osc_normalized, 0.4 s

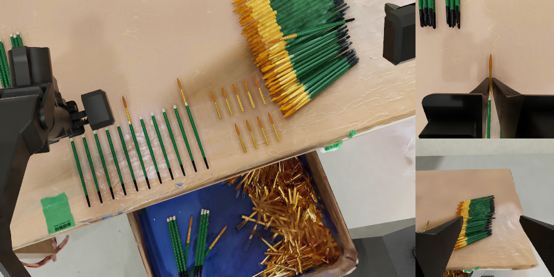R 352 -308 280, 77 1 -64, 0 -100 -2, 86. L 433 230 19, 26 0 -97, 0 -100 0, 2. Camera 138 58 805, 23 -8 -97, -32 -95 0

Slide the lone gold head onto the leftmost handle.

[0.000, 0.000, 0.000, 0.000, 0.000, 0.000, -1.00, -0.041, 0.003, -0.030, 0.000, 0.000, 0.000, 1.00]
